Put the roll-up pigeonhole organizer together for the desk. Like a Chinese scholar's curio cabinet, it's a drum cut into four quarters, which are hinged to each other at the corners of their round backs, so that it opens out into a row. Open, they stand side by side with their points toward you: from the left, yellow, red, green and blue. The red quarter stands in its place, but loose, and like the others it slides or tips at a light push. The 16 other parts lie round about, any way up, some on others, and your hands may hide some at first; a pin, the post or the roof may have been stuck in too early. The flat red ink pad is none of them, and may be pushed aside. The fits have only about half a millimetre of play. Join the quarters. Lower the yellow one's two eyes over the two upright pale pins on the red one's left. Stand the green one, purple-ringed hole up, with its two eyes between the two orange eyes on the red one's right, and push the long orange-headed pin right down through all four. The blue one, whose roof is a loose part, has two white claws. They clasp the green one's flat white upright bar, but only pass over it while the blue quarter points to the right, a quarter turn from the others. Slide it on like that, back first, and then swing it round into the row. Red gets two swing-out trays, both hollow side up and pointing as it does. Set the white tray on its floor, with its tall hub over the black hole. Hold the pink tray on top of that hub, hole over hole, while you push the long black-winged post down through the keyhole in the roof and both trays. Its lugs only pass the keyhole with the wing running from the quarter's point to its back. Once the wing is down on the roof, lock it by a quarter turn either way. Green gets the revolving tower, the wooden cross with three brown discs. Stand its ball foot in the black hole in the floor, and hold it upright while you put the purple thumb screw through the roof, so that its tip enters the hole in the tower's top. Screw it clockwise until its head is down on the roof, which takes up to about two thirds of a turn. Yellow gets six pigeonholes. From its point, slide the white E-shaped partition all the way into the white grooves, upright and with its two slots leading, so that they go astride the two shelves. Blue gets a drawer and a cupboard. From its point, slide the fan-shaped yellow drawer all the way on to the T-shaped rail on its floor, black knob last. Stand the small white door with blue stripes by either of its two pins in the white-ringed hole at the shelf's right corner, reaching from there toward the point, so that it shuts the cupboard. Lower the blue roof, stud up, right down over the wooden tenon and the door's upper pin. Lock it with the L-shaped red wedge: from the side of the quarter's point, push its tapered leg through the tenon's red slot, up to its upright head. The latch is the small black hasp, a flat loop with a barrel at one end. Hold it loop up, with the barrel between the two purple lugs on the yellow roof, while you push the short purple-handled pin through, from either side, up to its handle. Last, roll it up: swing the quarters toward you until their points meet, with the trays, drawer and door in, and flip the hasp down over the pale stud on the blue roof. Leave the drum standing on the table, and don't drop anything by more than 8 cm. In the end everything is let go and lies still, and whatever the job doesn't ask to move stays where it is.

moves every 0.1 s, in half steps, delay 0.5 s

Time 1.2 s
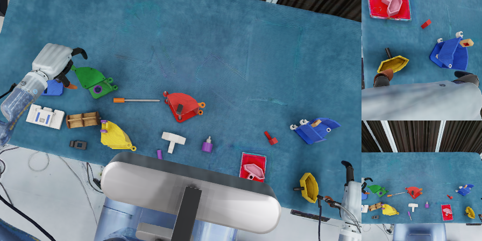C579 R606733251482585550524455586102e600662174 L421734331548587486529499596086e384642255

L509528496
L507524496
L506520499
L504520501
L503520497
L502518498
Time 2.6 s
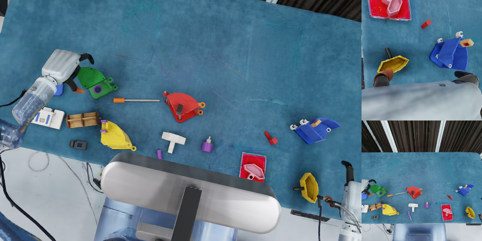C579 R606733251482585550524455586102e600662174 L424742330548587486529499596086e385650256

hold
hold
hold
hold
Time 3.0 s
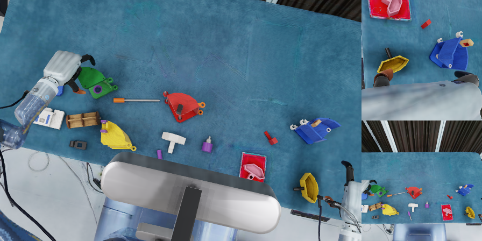C579 R606733251482585550524455586102e600662174 L424744330548587486529499596086e385651257

hold
L500500500500500500460
L500500500500500500460
L500500500500500500460
L500500500500500500460
L500500500500500500460
hold
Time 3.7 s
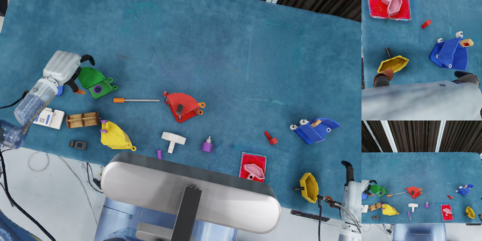C579 R606733251482585550524455586102e600662174 L424744330548587486528499596077e385651257

hold
hold
hold
R500500500500500500489 L502488500
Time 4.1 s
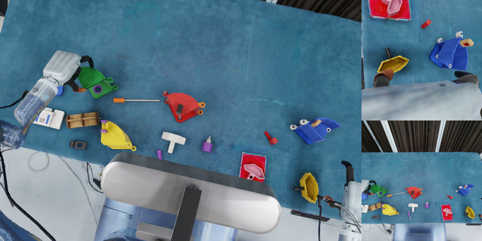C579 R606733251482585550524455586102e600662174 L424744330548587486528499596068e385651257

R500500500500500500489 L502474500
R500500500500500500495 L507454494505506503490
L510440492510512508490
L525426474520526516490
L532416460527536521490
L541418446532540522490
L542426441534542525490
L558442430533540521490
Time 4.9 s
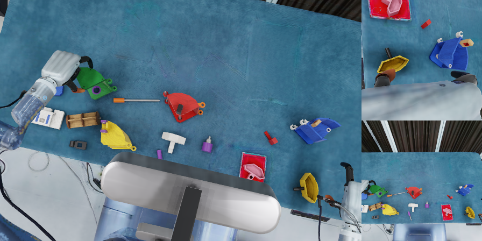C579 R606733251482585550524455586093e600662174 L425738328545588486532499595068e384645255

L566454421535540521490
L578472411534536515490
L584482411535534510490
L591498406532532505490
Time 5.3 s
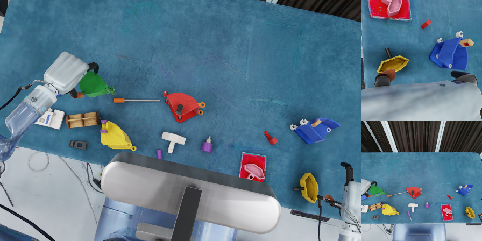C579 R606733251482585550524455586093e600662174 L431726319528596494555489583068e383636251

L593506403530532506490
L594514401530532504490
L597514402529532502490
L594518407532530505490
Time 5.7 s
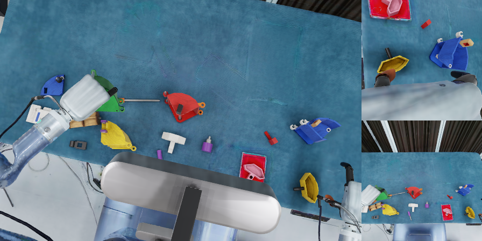C579 R606733251482585550524455586093e600662174 L444718303512598515578482559068e381634248

L592518409535532509490
L581520422535530510490
L568520437536528512490
L548520456534524513490
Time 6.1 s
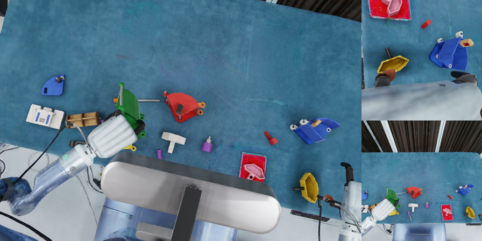C579 R606733251482585550524455586093e600662174 L461720285510593537591477533068e379649249

L538516469532522513490
L529514481532518513490
L525514484530518514490
L518512490530516514490
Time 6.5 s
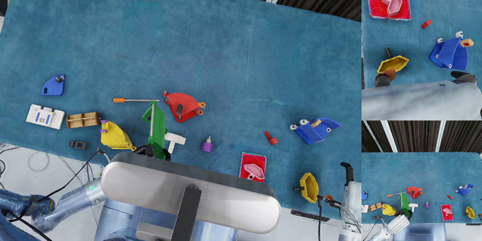C579 R606733251482585550524455586093e600662174 L477725269512580558598481507068e381668249

L515512493530516514490
R483496508495498507500 L512512497530514514490
R467492518489496515500 L510512500532514515490
R444484533481492527500 L509510502532514515490
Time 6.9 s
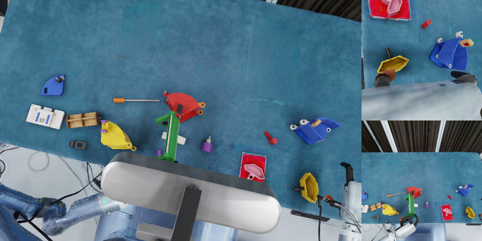C579 R606733251482585550524455586093e600662174 L485729263514564575599494487068e385676250

R425482541475492534500 L507508505532514515490
R413478548470490540500 L506508507532512515490
R405476552469490544500 L506510507534512515490
R403478553469492544500 L506512507532514515490
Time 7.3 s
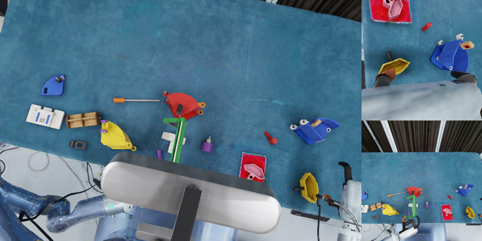C579 R603733252478585548525458587093e601659176 L486732263515550585597507478068e386678251

R400480549469494544500 L504510507533514517490
R400484545469500546500 L504508509535514517490
R397486542472504547500 L501512512535512517490
R396490538472510549500 L503514512537512518490
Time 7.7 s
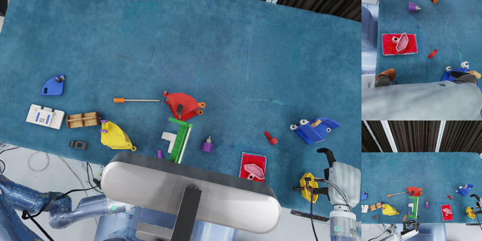C579 R587729261453583530528481594093e600644184 L487734263519531593593525473068e387678251

R395492536472514549500 L504512509537514518490
R394494530472520549500 L502514510537514518490
R391498527472522549500 L503514512537514518490
R401502522474524547500 L503516512539514520490
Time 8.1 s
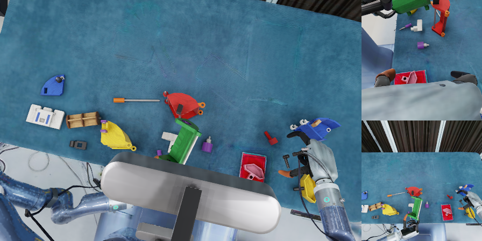C579 R567725271427567513528511595093e596632196 L488737264526510596586543472068e388679252

R406504519477524544500 L503516512542514521490
R421504514479522535500 L503518514542514521490
R433502511482518529500 L504518516540514522490
R451500511488512521500 L503516514535514519490
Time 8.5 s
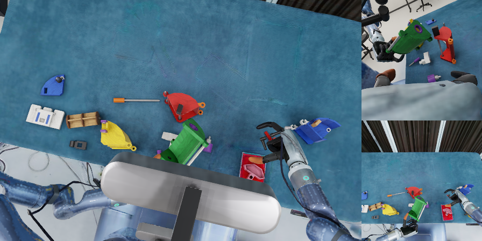C579 R546724278409540513530539587093e593630207 L488740266536488592576561478068e388680251

R462502506491508516500 L503516512530510516490
R482500504496504509500 L502510510525508511490
R492500502 L502508510514504507490
L501500506509502504490
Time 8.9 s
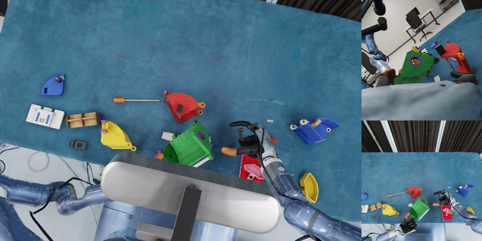C579 R529724281404516524529561574093e589633218 L489744268551468580563578492068e387682249

L501498504
L502496502
L504494501
L502494502
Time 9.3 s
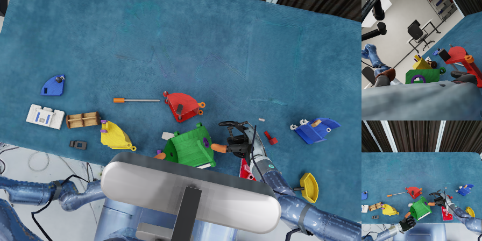C579 R523724282405508529526567569093e587635222 L489747270561459568554584504068e387684247

L502494502
L502496502
hold
hold
